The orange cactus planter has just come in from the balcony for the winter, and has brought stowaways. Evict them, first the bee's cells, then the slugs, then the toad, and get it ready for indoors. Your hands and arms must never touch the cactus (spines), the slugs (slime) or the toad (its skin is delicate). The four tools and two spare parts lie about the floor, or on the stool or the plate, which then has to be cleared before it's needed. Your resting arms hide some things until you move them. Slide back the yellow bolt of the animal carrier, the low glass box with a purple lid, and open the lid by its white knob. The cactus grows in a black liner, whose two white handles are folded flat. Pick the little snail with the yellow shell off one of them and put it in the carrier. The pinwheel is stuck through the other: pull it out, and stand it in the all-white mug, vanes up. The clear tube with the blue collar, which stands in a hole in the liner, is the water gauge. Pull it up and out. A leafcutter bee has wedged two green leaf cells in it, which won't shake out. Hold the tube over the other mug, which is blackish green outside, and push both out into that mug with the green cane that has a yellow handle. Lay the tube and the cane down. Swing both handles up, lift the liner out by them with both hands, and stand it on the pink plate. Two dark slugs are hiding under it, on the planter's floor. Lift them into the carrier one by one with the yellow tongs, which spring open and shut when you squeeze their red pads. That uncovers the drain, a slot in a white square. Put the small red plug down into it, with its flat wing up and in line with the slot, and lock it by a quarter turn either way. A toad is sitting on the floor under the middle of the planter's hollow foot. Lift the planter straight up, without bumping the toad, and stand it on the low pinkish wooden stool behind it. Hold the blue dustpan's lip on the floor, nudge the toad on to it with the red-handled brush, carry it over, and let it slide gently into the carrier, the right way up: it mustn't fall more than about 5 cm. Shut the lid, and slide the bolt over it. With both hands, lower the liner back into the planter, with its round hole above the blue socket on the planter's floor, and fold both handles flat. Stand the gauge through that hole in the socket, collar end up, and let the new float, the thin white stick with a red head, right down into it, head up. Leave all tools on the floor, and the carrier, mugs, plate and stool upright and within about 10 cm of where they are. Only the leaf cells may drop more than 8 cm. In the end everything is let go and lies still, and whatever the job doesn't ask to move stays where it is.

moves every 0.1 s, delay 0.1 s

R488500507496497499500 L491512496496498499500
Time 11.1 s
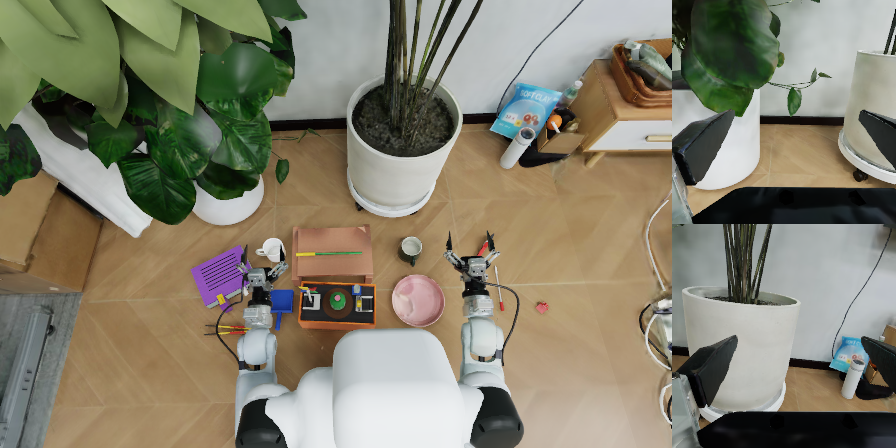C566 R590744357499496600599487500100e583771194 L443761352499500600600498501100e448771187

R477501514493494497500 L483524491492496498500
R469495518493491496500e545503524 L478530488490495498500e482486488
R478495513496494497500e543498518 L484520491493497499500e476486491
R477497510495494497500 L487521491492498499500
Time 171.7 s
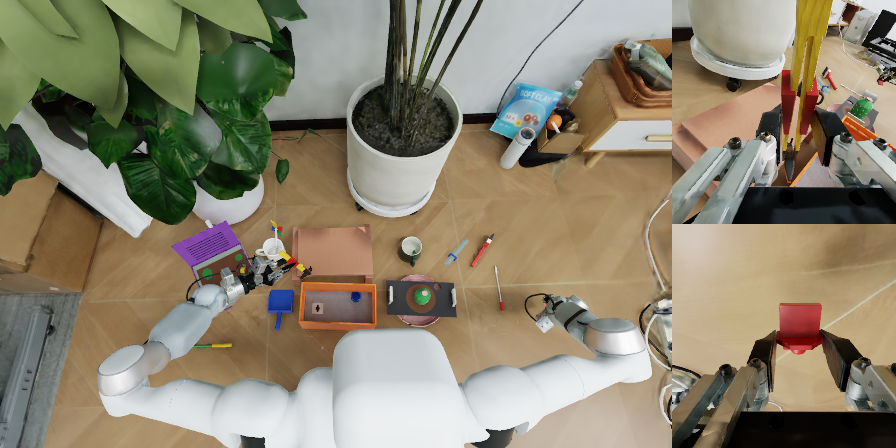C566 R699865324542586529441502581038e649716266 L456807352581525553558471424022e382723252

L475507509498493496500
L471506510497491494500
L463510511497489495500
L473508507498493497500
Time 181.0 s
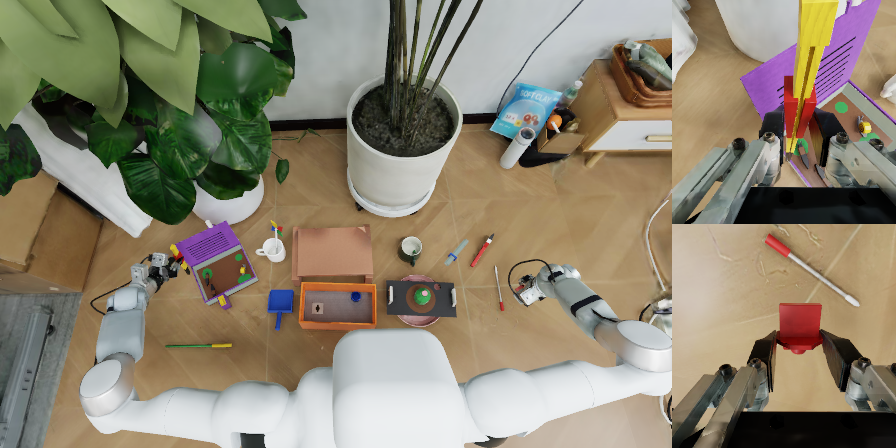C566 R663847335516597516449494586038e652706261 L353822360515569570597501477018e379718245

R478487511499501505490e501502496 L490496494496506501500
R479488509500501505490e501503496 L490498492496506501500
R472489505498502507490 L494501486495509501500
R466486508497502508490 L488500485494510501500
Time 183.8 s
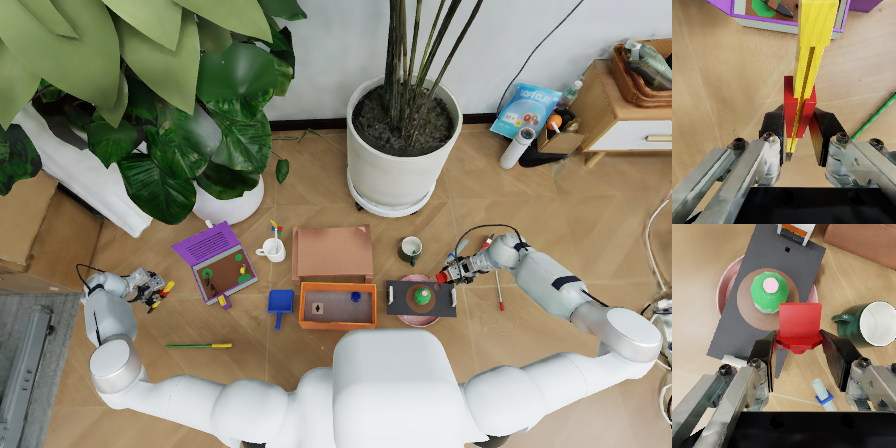C566 R582826340458591499471488595038e649712269 L337836327507599515556509418018e381718255

R475497499498501505490e498510502 L504511493497505505500
R475497499498501505490e497511502 L503511492497505505500
R469496500498502506490 L498513489496507508500
R463495499498502508490 L500517487495508509500
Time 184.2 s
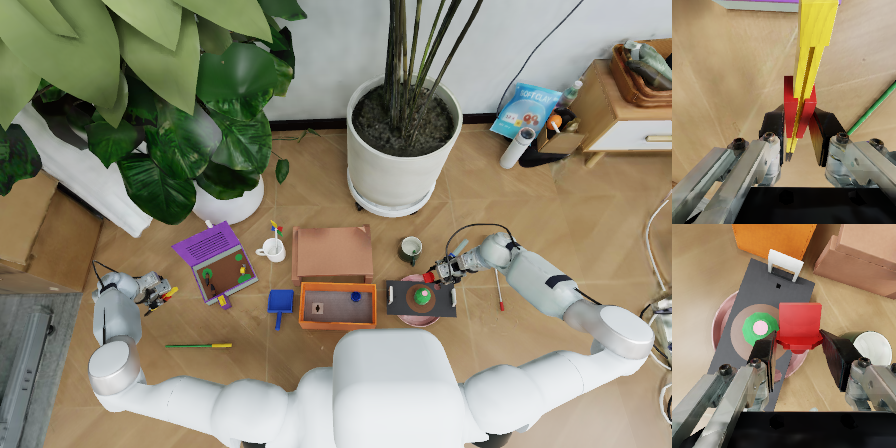C566 R570824340451587497474489596038e648715271 L336841325497599511548511413018e381718254

R474496499499501505490 L503512491496505506500
R476497498498501505490 L503512490496505506500
R468495499498502507490 L500514489496507508500
R462495499498502508490 L501517487495508508500
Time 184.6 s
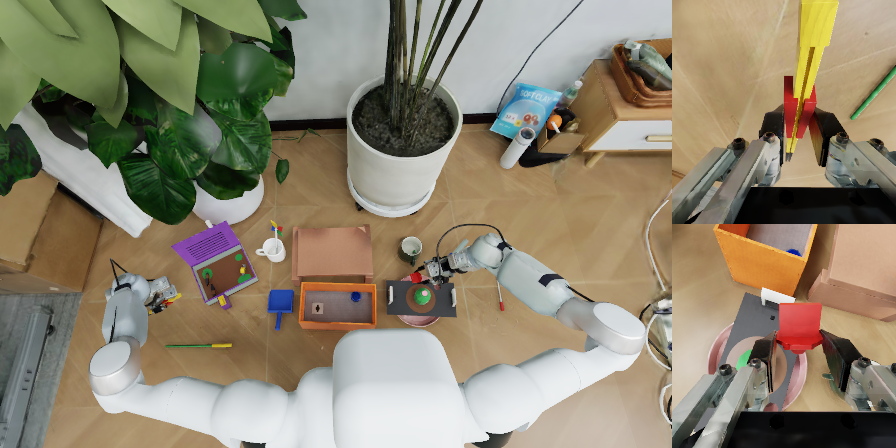C566 R558821339443582496478489597038e647717273 L336845321486599506540511409018e381718254

R476497498498501505490 L502512490497505505500
R476497497498501505490 L503512492497505505500
R469496497498502506490 L501515490496507508500
R462496495497502508490e494516504 L501518487494508509500
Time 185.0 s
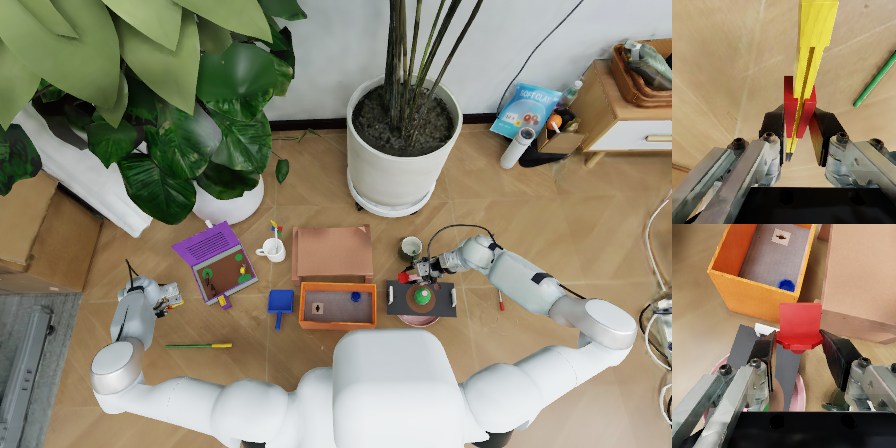C566 R547820339436577495481490598038e645720276 L334849318476597503531510406018e381718254

R474497496498501505490e496513501 L505514491496505505500
R476499495498502505490 L504513492497505505500
R469498493498502507490 L500514489496506508500
R462498489497502508490 L503518486494508509500
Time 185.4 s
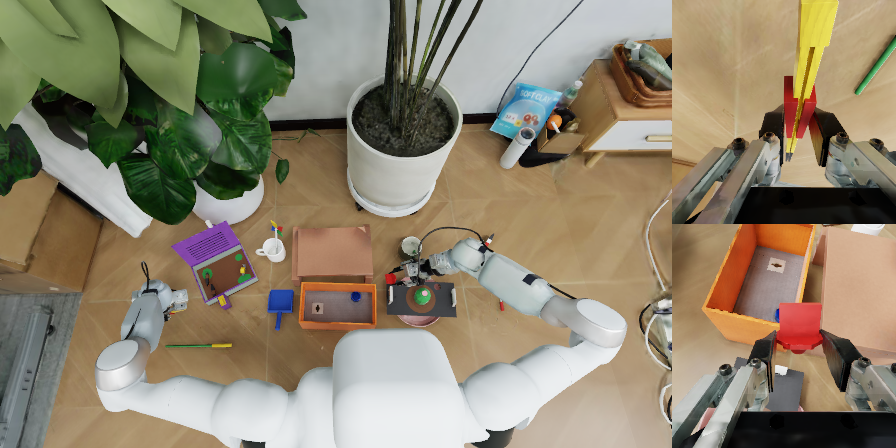C566 R535818337430571495484492598038e643725277 L333854314466594500523508403018e381720255

R475498492498501505490 L505514492496506505500
R476499491499501505490 L503513491496505505500
R470499491498502507490 L499514489496506508500
R463499485497501508490 L502518487495508509500
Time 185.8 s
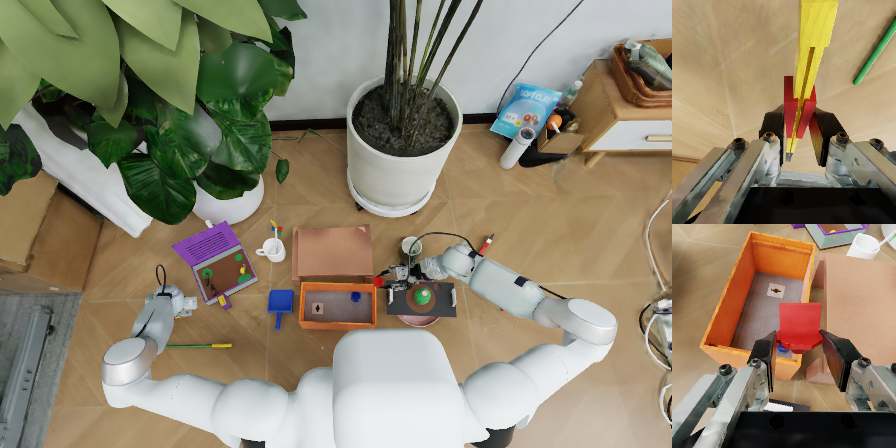C566 R524817333424565495487493599038e641729278 L333858311456590498514505401018e383723257

R476500490498501505490 L504514491496506505500
R477500489498501505490e495515496 L503520492497504504500e506517503
R471500488498502507490e493519496 L500526493497504505500e510524506
R463499484497502508490 L502534490497504505500
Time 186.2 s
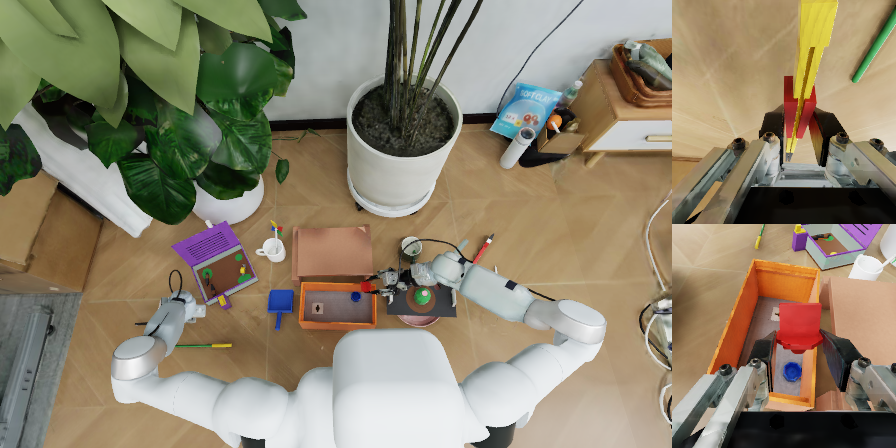C566 R513817329419558495490495599038e638734278 L334866309449586498505501400018e385728259

R476499488498501505490 L499521494498502504500
R476499489498501505490 L498518494
R471500489498502507490 L498519497
R464500484497502508490 L501524497
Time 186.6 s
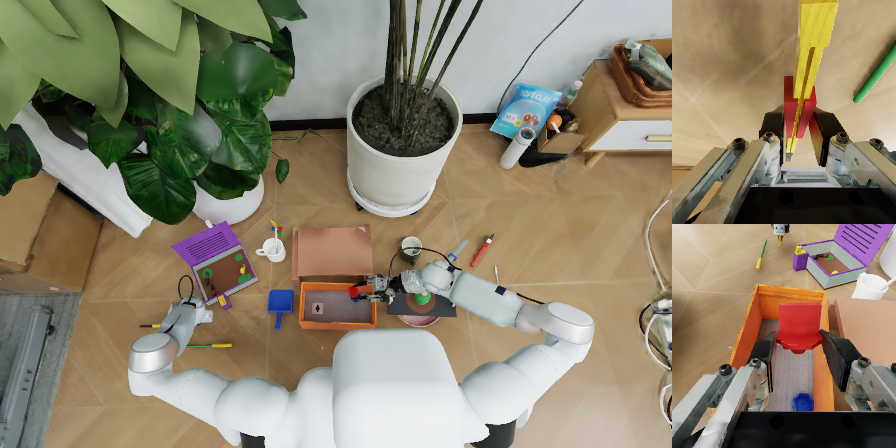C566 R502816325414550495492497600038e635740278 L334874308446584498503499400018e389736262

R478501489498502505490 L500516498
R478501489498501505490 L498506497
R471500488497502507490 L498501498
R464501484497502508490e483526494 L500502499
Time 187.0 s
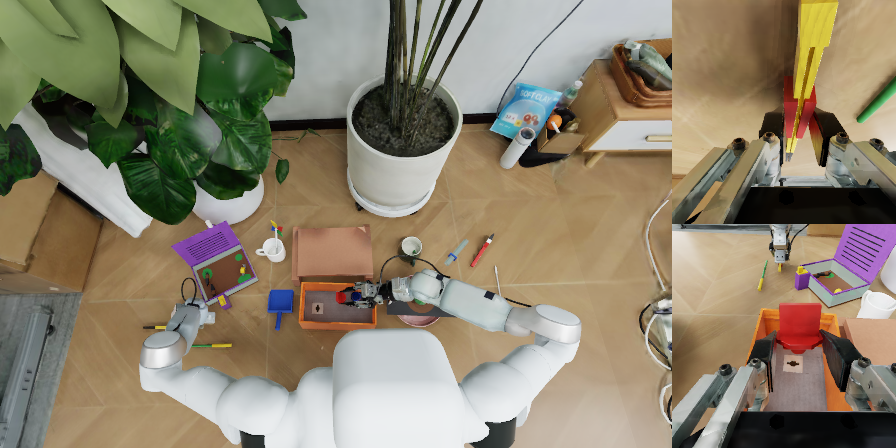C566 R491815320409542496495500600038e631746278 L334878307446584497503499400018e391740264

R478503489498501505490e489519493 L500502499
R492501497 L501502499500500500525
R501501503 L503502499500500499525
L503502498500500499519
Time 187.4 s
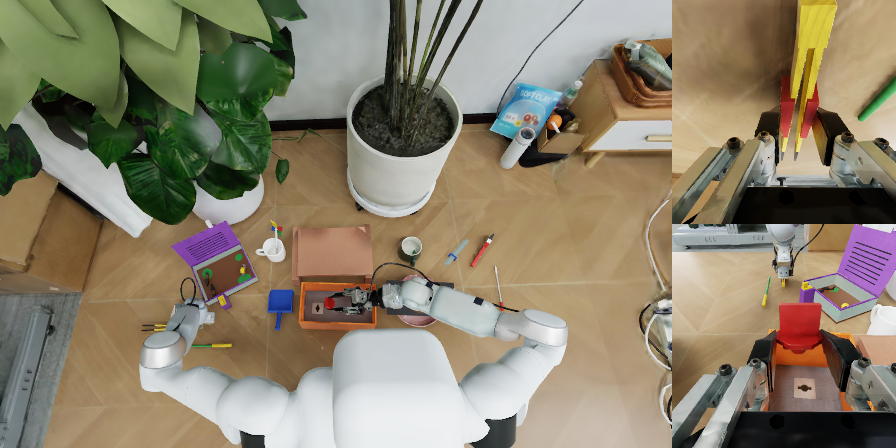C566 R485816317408538496496501600038e628751277 L333878307445584498503499400036e391740264

L502502499500500499507
L501501498
L501501498
L500501498
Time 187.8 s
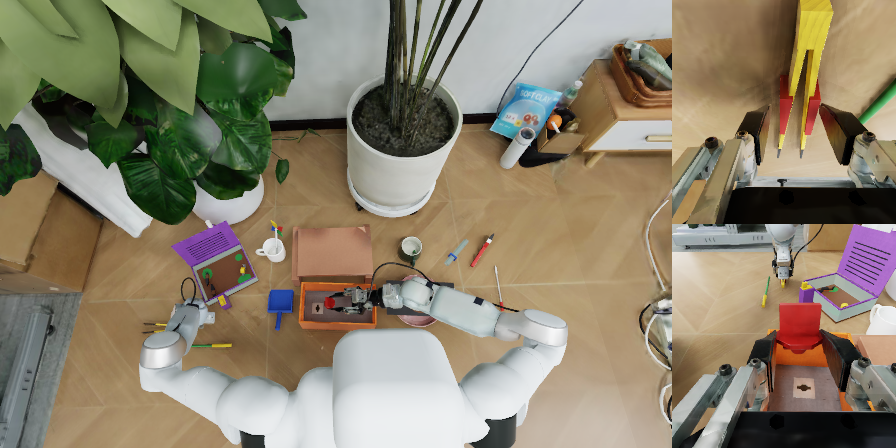C566 R485816318408538496496501600038e628751277 L333878308446584498503499400042e390738263

L501501498
L503488498
L505477498
L506474501
L508487502
L507490501
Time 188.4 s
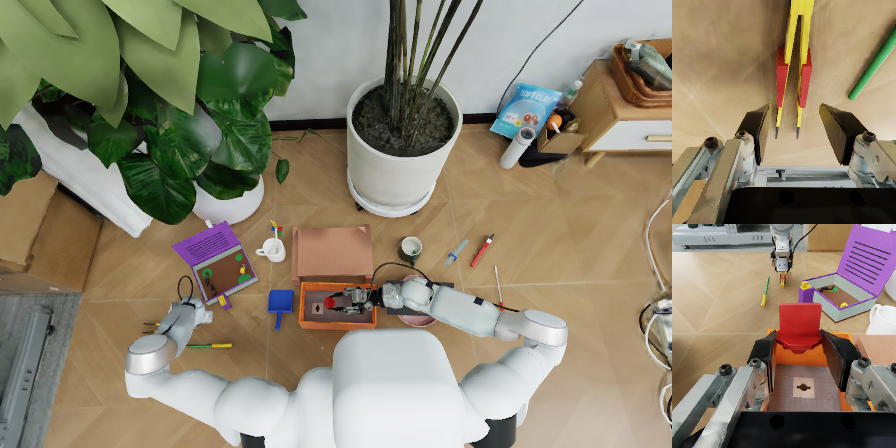C566 R485816318408538496496501600038e628751277 L334869307446584498504500400042e387732260

L505489499
L503487499
L504491500
L504493500
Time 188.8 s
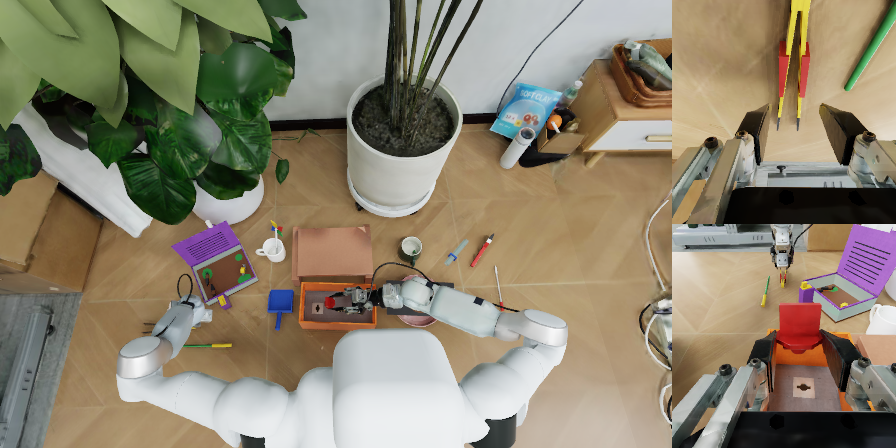C566 R485816318408538496496501600038e628751277 L336865307446584498504500400042e385729259

L503493499
L503493499
L502493499
L502494499
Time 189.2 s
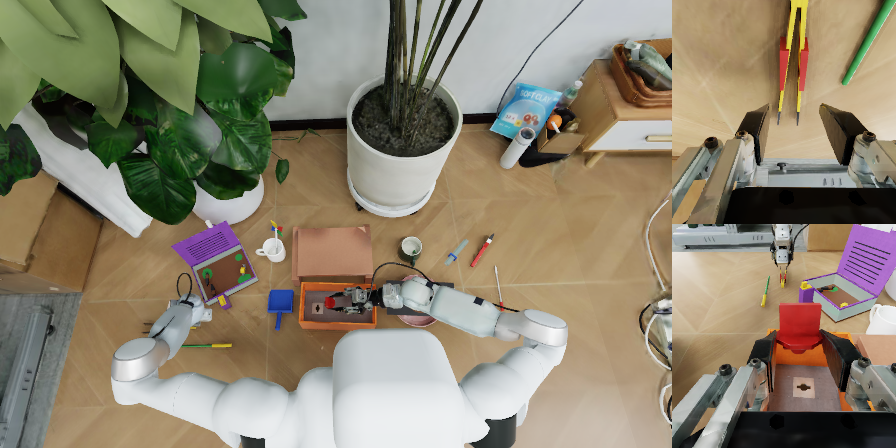C566 R485816318408538496496501600038e628751277 L336862307446584498504500400042e384727257

L501497499
hold
hold
hold
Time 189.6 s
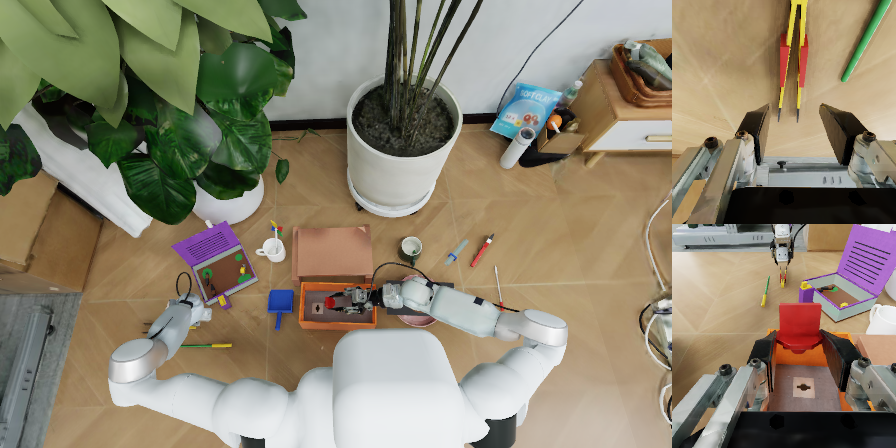C566 R485816318408538496496501600038e628751277 L336861307446584498504499400042e383725257

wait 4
L515494501498506501487
L528489502496511502487
L538488503495512501490
L538488502496512501500
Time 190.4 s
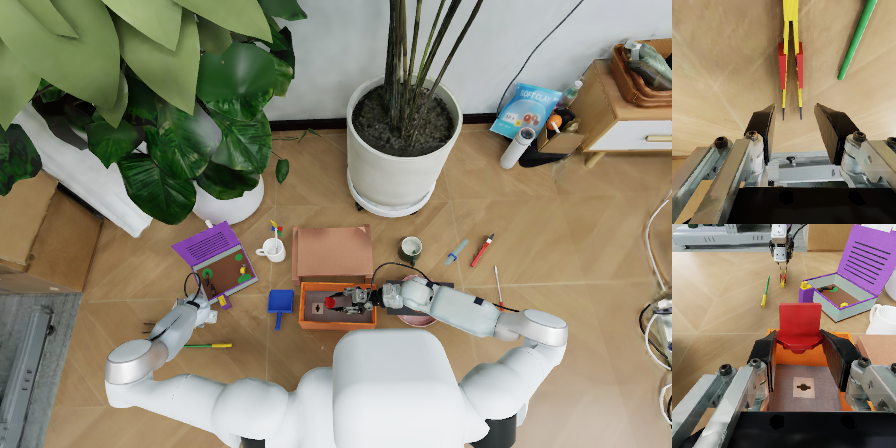C566 R485816318408538496496501600038e628751277 L344857308444583500492494400031e382723256

L537487502496513501500
L537487501495513501500
L538487502496512501500
L537487502496512501500e498498494
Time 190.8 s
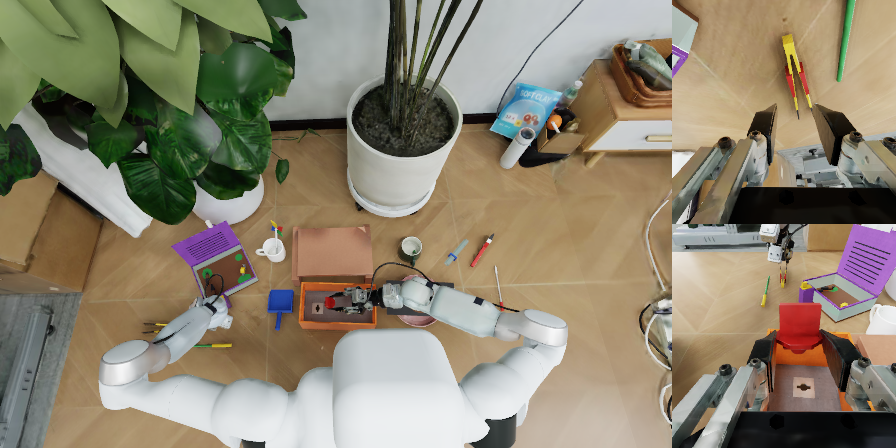C566 R485816318408538496496501600038e628751277 L358851309442581505475488404030e381720255

L537487501495512500500e498500494
L537487501496512500500
L537487502496513501500
L537487501496512501500
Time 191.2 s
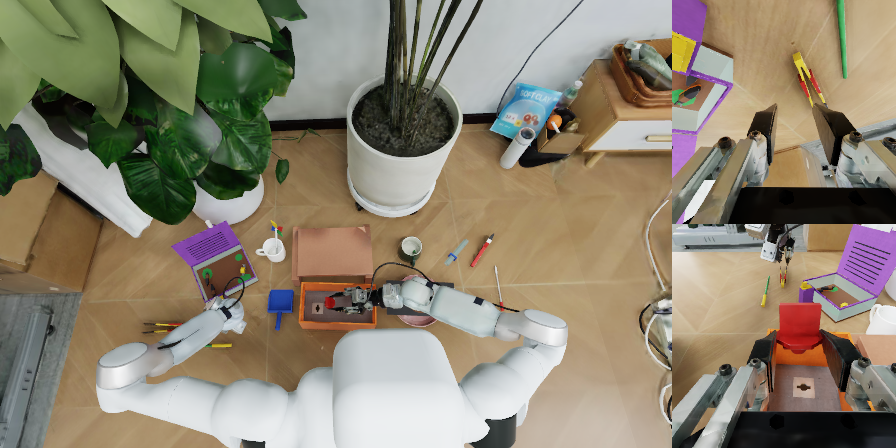C566 R485816318408538496496501600038e628751277 L371846310441580510458481411030e381719255

L537487502496512501500
L538488503495513501500
L538488503495513500500
L538487503496512498500e500502499
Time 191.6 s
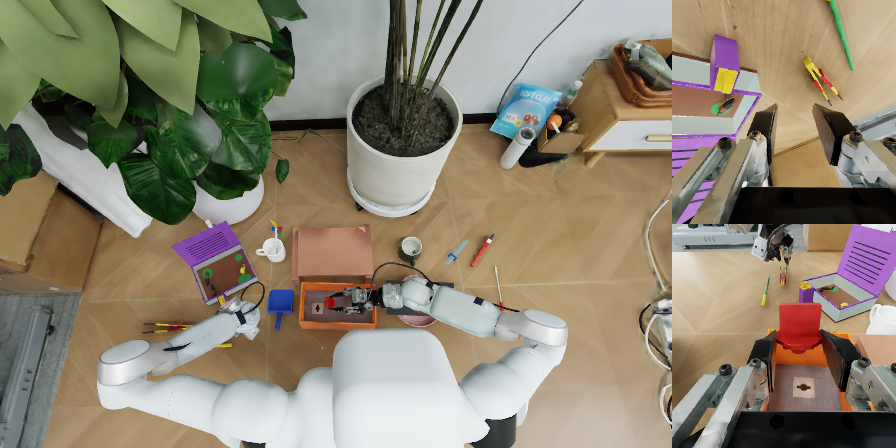C566 R485816318408538496496501600038e628751277 L385840312442580515444474421030e381719256

L538487502497512497500e499501497
L537487502497511496500
L525491500497507498500
L524490502498507495500
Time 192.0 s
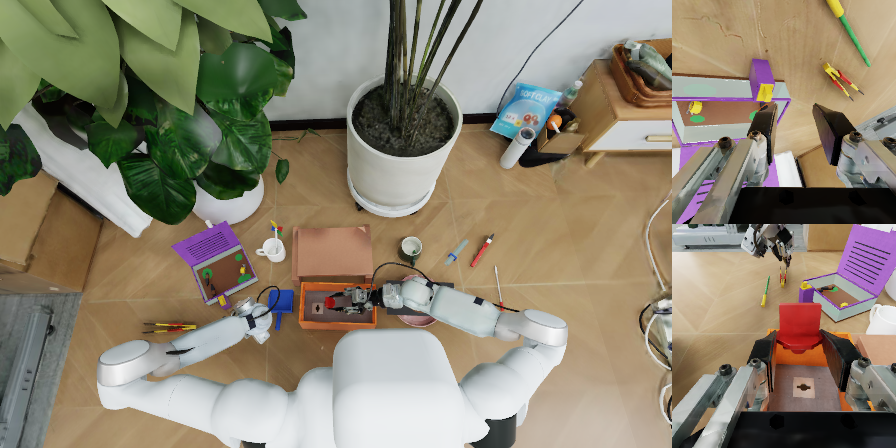C566 R485816318408538496496501600038e628751277 L398835313447583519433473431030e381718255

L531488502497508492500
L536485503498509491500
L523490505500506494500
L522491502499505494500
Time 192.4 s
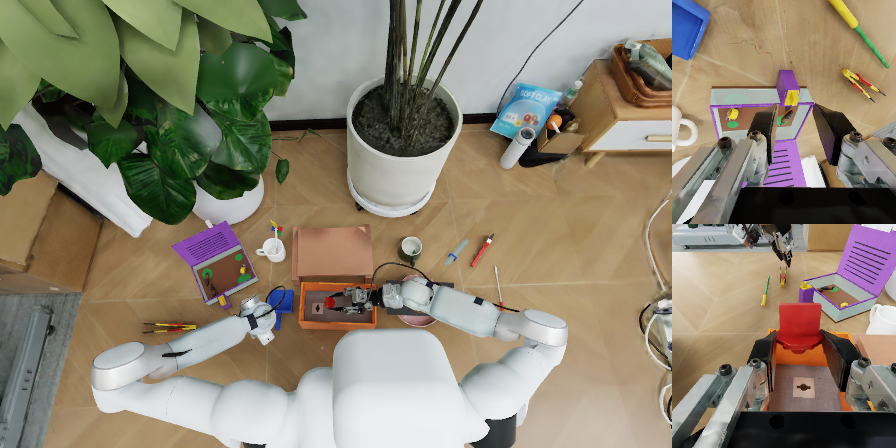C566 R485816318408538496496501600038e628751277 L410831314458588522423478440030e380716254

L528488502497507492500
L535485504497509490500
L534484505498508490500
L535485504498508490500
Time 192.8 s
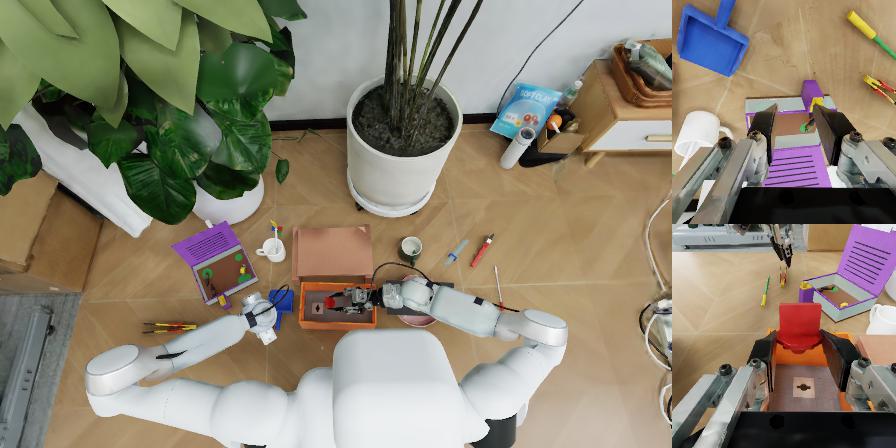C566 R485816318408538496496501600038e628751277 L422827314471593521415485450030e380714252

L535485504498509490500
L534485504498509490500
L534484504498508490500
L534484504498508491500
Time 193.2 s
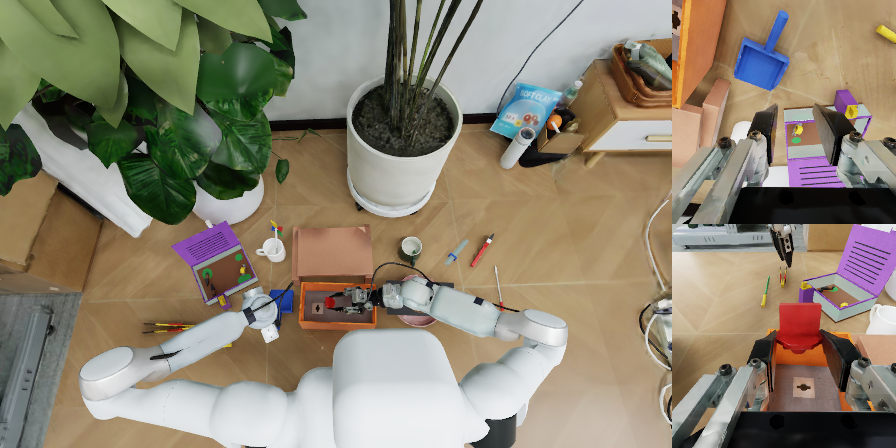C566 R485816318408538496496501600038e628751277 L436822315488597520408496461030e379712252

L534484505498508491500
L535485505498509490500
L535485505498509490500
L535485504498508490500e502506504
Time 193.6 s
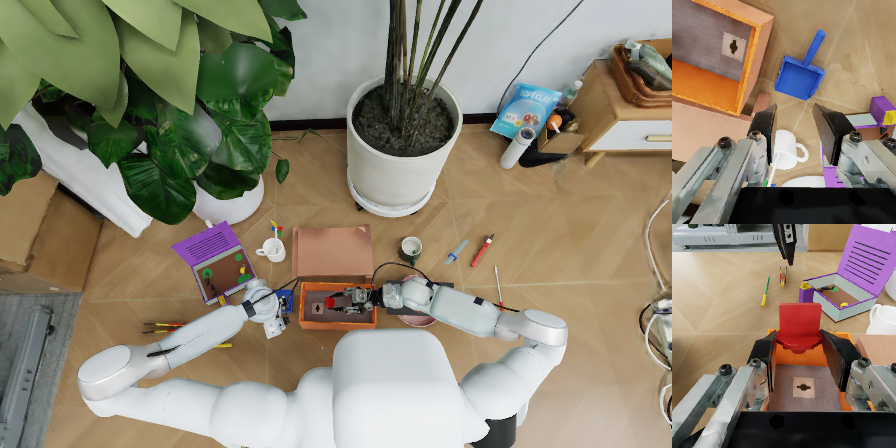C566 R485816318408538496496501600038e628751277 L449816316503599517404508473030e379712253

L536484505498509490500e502507506
L536485503497509490500
L535486504497508490500
L533486506498508490500
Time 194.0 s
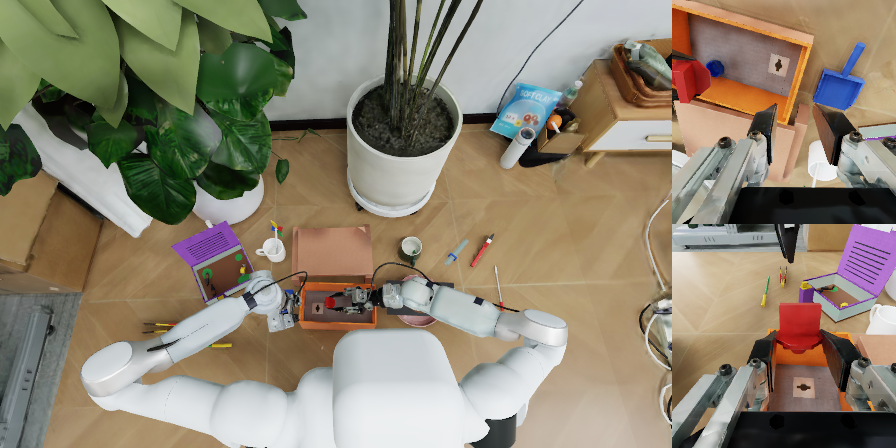C566 R485816318408538496496501600038e628751277 L464810317519598511403521484030e380713256

L530487505498507491500
L519491504499504495500
L516492504499504496500
L517493503499504495500
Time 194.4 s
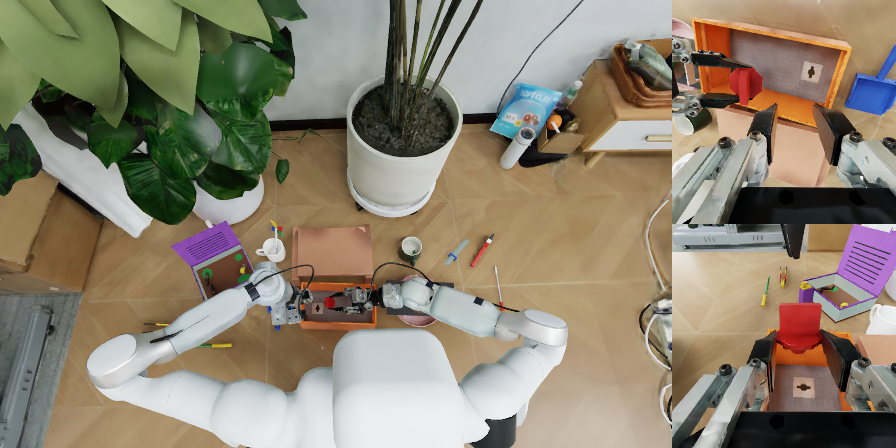C566 R485816318408538496496501600038e628751277 L473807317529596506405529492030e381714260

L516493504499504495500
L512495503499503496500
L510495504500502497500
L509496503500502498500
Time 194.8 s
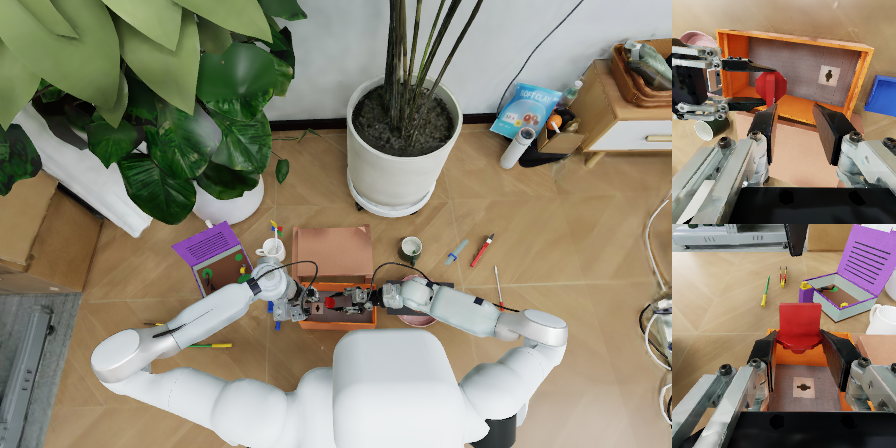C566 R485816318408538496496501600038e628751277 L478805318534594504406534496030e382715263

L509496502499502498500
L508496502499501497500
L507497503500501497500
L506497502
